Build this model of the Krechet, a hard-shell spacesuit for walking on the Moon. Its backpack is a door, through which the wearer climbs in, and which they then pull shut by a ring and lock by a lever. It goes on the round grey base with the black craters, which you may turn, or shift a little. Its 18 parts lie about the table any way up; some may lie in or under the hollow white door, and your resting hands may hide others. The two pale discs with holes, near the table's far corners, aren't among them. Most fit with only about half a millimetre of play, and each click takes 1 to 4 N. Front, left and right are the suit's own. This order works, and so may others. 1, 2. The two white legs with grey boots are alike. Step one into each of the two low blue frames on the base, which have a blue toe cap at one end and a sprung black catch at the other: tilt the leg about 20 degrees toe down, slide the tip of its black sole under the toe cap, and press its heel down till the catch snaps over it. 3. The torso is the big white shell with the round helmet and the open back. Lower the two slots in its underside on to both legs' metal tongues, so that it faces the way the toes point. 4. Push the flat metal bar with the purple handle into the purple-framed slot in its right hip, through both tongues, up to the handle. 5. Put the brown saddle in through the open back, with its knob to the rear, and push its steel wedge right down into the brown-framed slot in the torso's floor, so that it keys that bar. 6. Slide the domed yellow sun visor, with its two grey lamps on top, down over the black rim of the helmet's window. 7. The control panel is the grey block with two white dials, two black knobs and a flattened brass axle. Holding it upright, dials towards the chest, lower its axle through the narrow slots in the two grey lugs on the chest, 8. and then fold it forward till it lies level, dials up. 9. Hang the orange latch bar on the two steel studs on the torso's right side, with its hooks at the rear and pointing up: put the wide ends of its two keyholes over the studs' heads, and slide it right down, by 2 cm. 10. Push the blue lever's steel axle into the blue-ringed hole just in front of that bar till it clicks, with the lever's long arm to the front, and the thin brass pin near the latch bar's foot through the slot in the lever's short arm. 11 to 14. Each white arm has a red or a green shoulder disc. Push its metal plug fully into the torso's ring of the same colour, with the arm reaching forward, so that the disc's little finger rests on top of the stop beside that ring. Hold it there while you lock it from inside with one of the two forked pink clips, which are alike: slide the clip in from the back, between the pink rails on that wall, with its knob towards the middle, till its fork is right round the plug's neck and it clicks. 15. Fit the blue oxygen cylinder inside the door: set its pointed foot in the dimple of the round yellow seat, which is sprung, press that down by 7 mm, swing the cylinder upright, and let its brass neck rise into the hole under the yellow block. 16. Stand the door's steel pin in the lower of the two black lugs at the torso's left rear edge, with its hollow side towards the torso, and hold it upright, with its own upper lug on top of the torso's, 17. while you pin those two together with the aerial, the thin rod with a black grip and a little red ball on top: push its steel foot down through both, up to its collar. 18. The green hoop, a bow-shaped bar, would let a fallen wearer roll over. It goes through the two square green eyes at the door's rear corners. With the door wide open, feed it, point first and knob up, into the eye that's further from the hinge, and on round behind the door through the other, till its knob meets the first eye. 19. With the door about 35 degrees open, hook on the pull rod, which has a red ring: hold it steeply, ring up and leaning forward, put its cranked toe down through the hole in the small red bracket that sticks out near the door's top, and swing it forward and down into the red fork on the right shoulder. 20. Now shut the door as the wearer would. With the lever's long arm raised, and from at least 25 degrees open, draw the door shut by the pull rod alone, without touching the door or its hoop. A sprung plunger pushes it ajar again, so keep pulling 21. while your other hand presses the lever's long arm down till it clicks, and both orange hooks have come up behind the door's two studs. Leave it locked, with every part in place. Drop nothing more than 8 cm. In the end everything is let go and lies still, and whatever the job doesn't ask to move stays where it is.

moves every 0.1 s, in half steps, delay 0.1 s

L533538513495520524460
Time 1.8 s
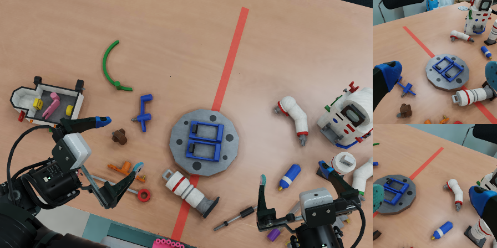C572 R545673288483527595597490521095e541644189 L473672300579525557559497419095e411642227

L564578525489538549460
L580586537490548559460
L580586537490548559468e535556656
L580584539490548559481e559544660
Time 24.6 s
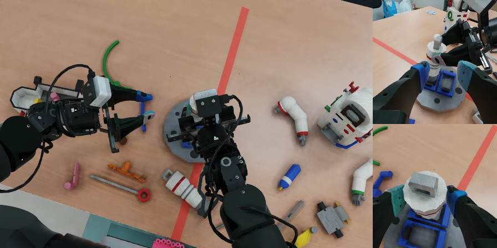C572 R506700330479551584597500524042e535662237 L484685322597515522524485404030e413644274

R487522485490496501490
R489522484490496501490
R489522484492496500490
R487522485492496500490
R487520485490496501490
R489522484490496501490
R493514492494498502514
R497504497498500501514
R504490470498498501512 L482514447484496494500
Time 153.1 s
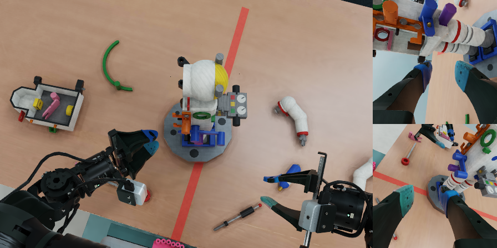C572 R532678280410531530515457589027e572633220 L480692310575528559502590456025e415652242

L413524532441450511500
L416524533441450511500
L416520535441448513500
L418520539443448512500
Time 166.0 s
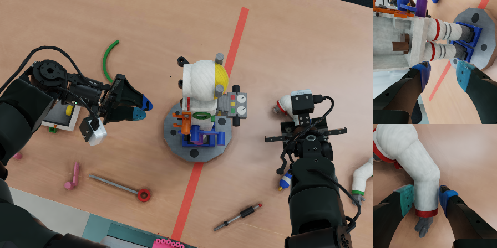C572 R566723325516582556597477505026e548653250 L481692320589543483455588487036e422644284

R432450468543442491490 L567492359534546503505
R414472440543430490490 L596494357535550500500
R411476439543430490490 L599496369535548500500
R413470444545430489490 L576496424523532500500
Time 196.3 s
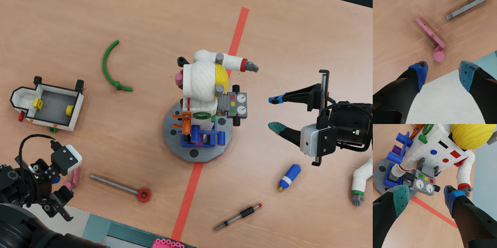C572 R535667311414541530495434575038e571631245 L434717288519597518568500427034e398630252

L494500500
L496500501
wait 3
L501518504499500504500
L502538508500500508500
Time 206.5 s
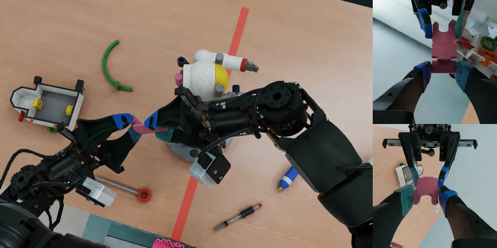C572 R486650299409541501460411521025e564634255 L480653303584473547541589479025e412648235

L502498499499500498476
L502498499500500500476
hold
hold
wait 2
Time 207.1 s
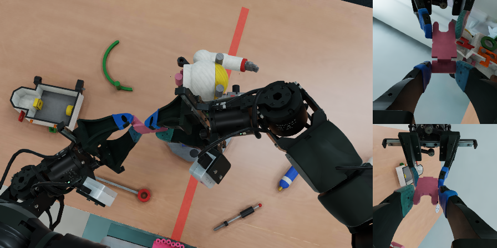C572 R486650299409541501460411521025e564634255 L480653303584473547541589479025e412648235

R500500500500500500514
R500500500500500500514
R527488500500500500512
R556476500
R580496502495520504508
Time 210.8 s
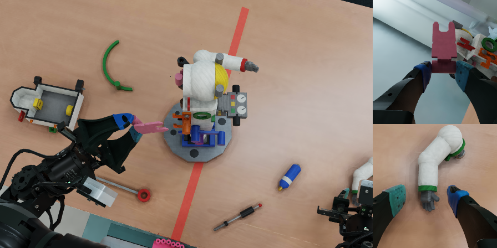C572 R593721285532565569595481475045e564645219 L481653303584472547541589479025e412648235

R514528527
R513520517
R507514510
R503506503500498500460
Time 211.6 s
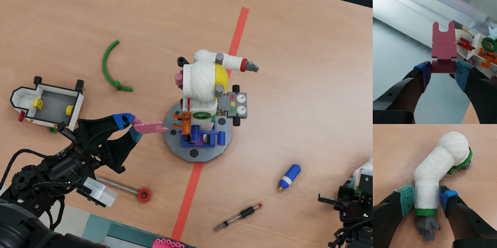C572 R596725291532564570595482474026e560650228 L481653303584472547541589479025e412648235

R499502498500498500474
hold
hold
hold
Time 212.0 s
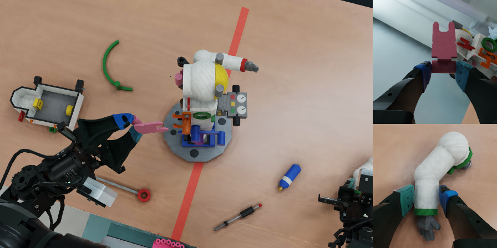C572 R596725291531564570595482474026e560650227 L481653303584472547541589479025e412648235

hold
R494468495
R491436492499498498490
R449414488505464488490
R404412486508432479490
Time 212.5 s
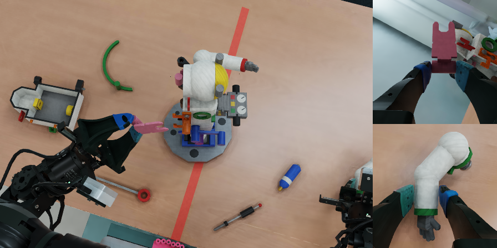C572 R594718290530564571595479479026e564644222 L481653303584472547541589479025e412648235

R375424487507416475490
R374430489507416473490
R382430497509416472490
R385430498509416474490
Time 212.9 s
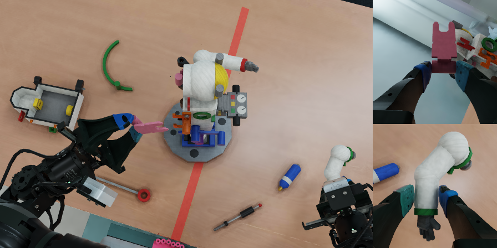C572 R571703288498557582586460531026e571630214 L481653303584472547541589479025e412648235

R388432502507416475490
R390428509509416474490
R394428514511418472490
R394430516511418472490
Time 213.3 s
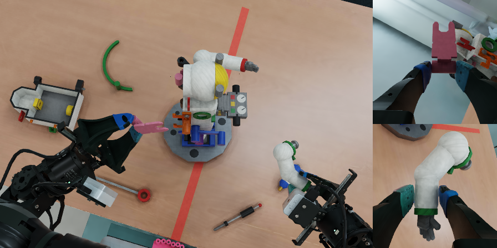C572 R548691287461559571544444571026e574622214 L481653303584472547541589479025e412648235

R396430522511418474490
R398426530513418473490
R405426545514420477490
R413428553512424478490
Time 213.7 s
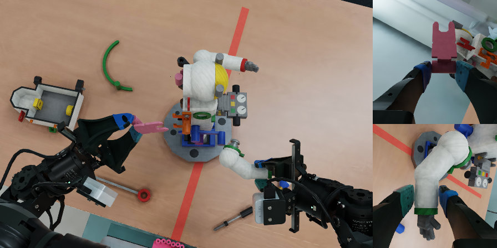C572 R526679290438569538478439576026e575625222 L481653303584472547541589479025e412648235

R451450552511456486490
R481474541507482496490
R501496518
R500498506
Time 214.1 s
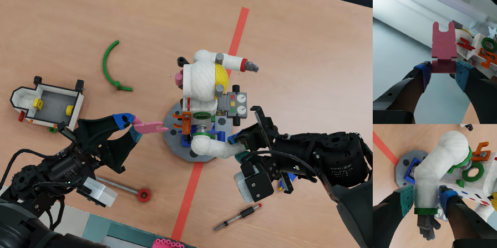C572 R520672297436571528460437567026e573631233 L481653303584472547541589479025e412648235

R498496501
hold
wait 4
R500496506
R501496512498500499490
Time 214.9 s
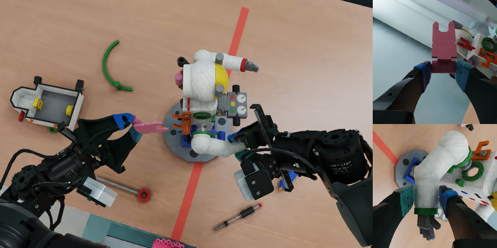C572 R520672298436571528459437566026e573630234 L481653303584472547541589479025e412648235

R502498514
R503500516
R503502510
R501502504
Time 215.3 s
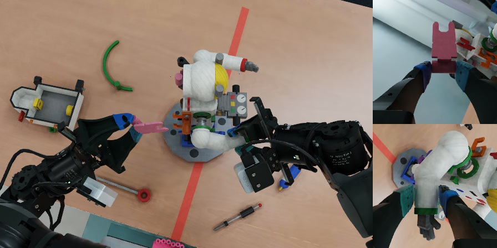C572 R520671300436572527459438567026e574629237 L481653303584472547541589479025e412648235

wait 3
R501500502
R501500504
R500500506
R499502504e503484512
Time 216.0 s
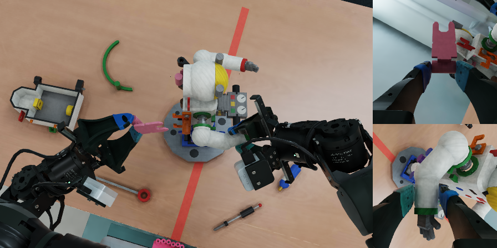C572 R520671301436572527459438567026e574629238 L481653303584472547541589479025e412648235

R499502504500498500490e503482512
R504502505
R507500510
R506500513
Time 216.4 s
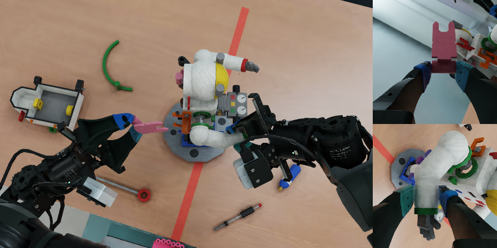C572 R519672302435572526459438567026e574627239 L481653303584472547541589479025e412648235

R503500516
R500500515
R501500512
R501500510
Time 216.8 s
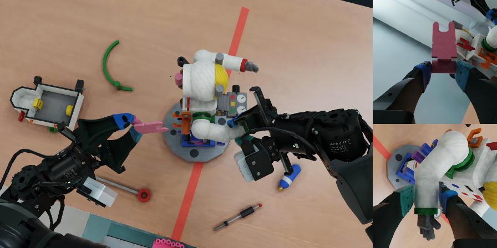C572 R520672305436572527459438567026e573627241 L481653303584472547541589479025e412648235

R502498508
R502498508503502497490
R505498509
R507498510505502496490
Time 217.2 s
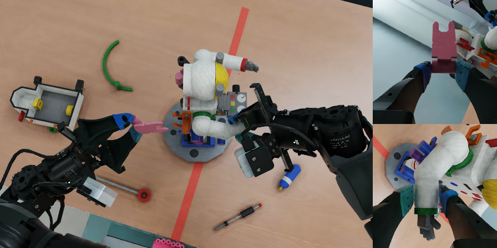C572 R520671306436572527459438567026e573627242 L481653303584472547541589479025e412648235

R504500507
R504500505
R504500505
R504500505
R504500505
R504500505
R503500503
R503500503
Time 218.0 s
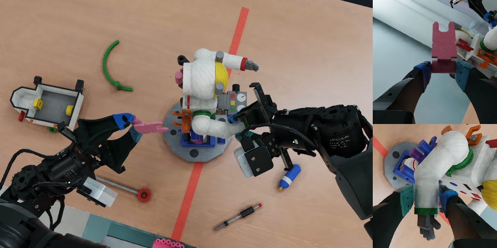C572 R520671306436572528459438566026e573627242 L481653303584472547541589479025e412648235

R503500503
R503500503
R500500500
hold
hold
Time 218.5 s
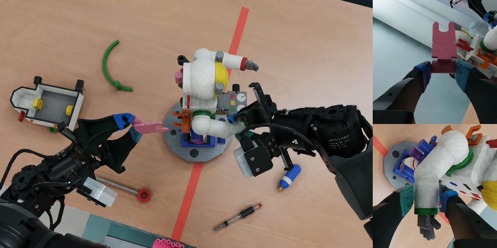C572 R520671306437572528458438566026e573627242 L481653303584472547541589479025e412648235

hold
hold
L468486518499492511490
L436472538500484521490
L445512560515488535490
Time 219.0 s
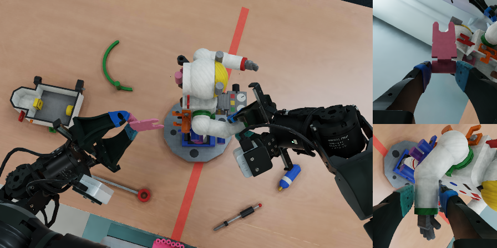C572 R520671306437572528458438566026e573627242 L477652306583477550538590479025e411647236

L472566569524498545490
L505590565523504543490
L532584551519508536490
L549552525513506523490
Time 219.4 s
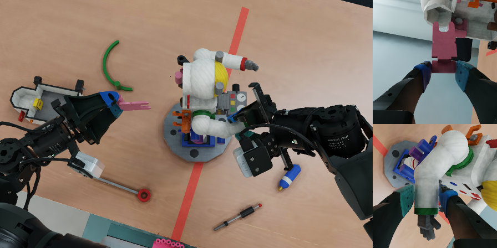C572 R520671306437572528458438566026e573627242 L474665318588497547506600495025e410648245

L553524510507502510490
L544504495505502503490
L534496494
L518496497
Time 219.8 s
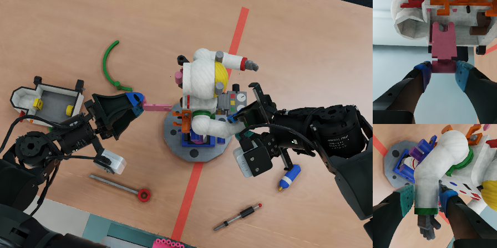C572 R520671306437572528458438566026e573627242 L482669319588500547501600499025e413652249

L508496498
hold
hold
L508498500
L513498500
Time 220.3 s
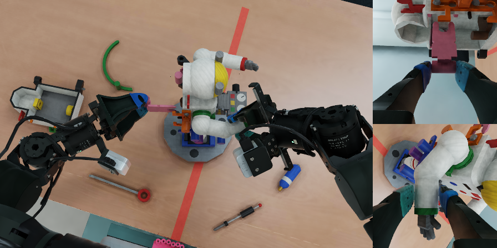C572 R520671306437572528458438566026e573627242 L483669319588500547501600499025e414653249

L516496499498500501490
L515496500
L510496499
L506498498
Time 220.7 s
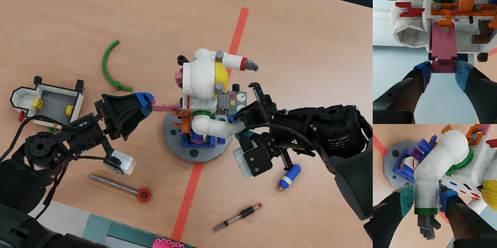C572 R520671306437572528458438566026e573627242 L485668319588501547500600498025e415653249

hold
hold
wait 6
L504500501
L506500500
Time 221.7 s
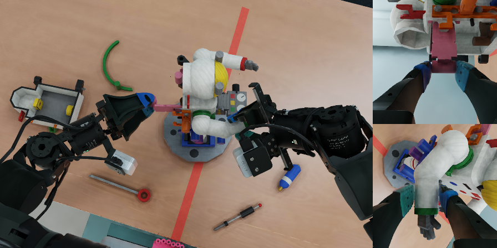C572 R520671306437572528458438566026e573627242 L486668319588501547500600498025e415653249

L506500500
L504498499
L504500501
L504500501
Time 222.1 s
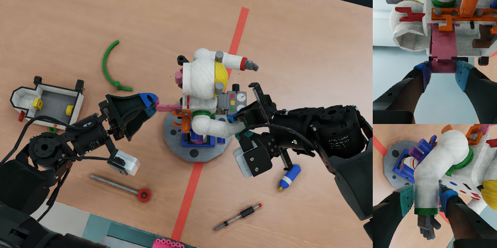C572 R520671306437572528458438566026e573627242 L487668318588500547501600498025e416654249

L504500501
L504500501
L504500501
L504498501
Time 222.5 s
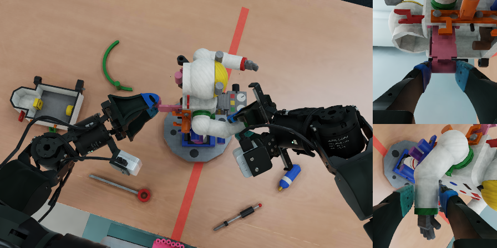C572 R520671306437572528458438566026e573627242 L488668318588501547500600498025e416654249

L504498501
L504500499
hold
hold
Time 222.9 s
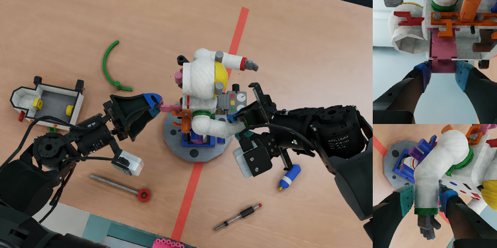C572 R520671306437572528458437566026e573627242 L488668318588501547500600498025e416655250

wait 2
L506498500
L513498500
L516498499
L515498500
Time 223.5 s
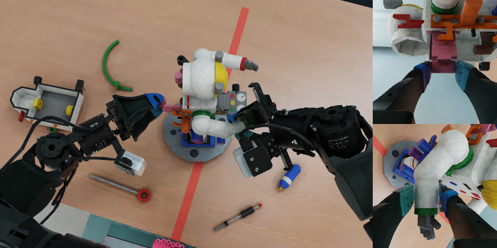C572 R520671306437572528458437566026e573627242 L490668318588501547500600498025e417655250

L516500499
L516500497
L516500497
L515500500
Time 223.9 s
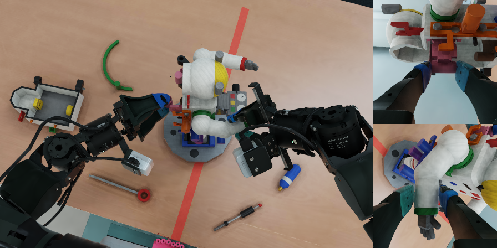C572 R520671306437572529458437566026e573627242 L493668318588500548501600498025e419656250

L516500499
L515500500
L515500500
L513500500
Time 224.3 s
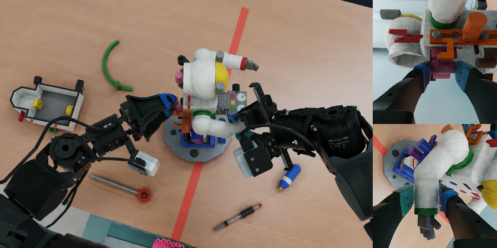C572 R520671306437572529458438566026e573627242 L495668318588500547500600498025e420657251

L510500499
L510500497
L509498495498502501490
L510498493
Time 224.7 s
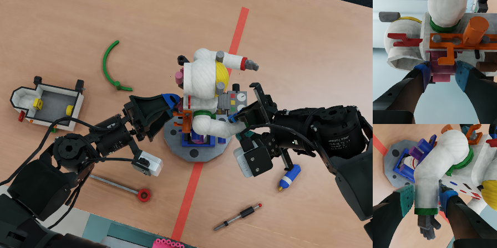C572 R520671306437572529459438566026e573627242 L497668318588500548500600498025e421658251

L510498493500504500490
L512498490
L510498491
L508498491
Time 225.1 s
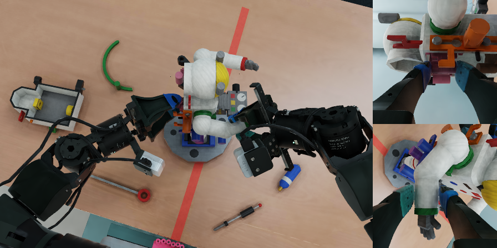C572 R521671306437572529459438566026e573627242 L497668318588501548500600498025e421658251

L508498491
L508498491
L508498491
L508498491
L508498491
L508498491
R500500500500498500514 L505500496500504500514
R501498502500500500514 L500500500500502500514
R506484477501500502512 L468500497500500500512
R514474448 L429502498
R531486443493500510500 L412524507480480495487
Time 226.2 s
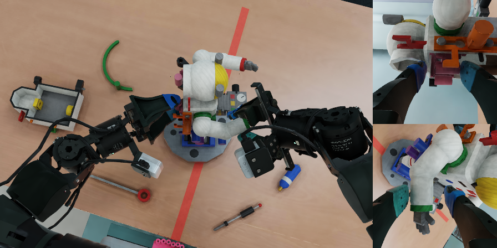C572 R521669305437571531459436565039e574626240 L495668317589500546501600498037e420657249

R539506449487500520500 L418540518461464487487
R573542458477506542500 L425554522446454480492
R596564457467508560500 L424560526439446476500
R594572464468510547500 L422562527436444475500
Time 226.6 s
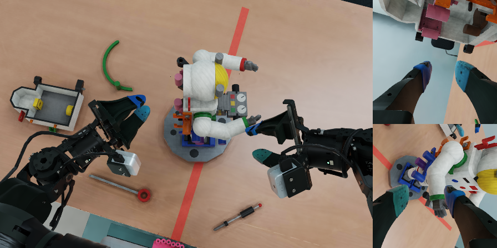C572 R530669297421556525474432568039e576624233 L480675320575506566517594472026e417654242

R565552475475508536500 L424560524436444475500
R533528486485506519500 L424556524439444476500
R515516494491504505500 L426556524441444476500
R500504494e496512495 L424556524440444474500
